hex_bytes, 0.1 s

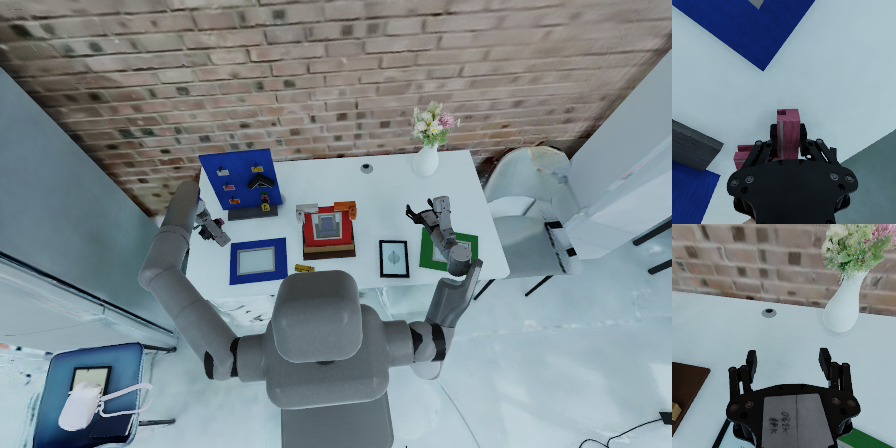R 271 1000 607, -28 28 92, 96 -1 29, 70. L -490 1204 604, 0 100 0, -70 0 -72, 22. Camera 1220, -1 88 47, 100 1 0

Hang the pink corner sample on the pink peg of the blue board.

8008008008008008000008037FF7C9800800800FFF
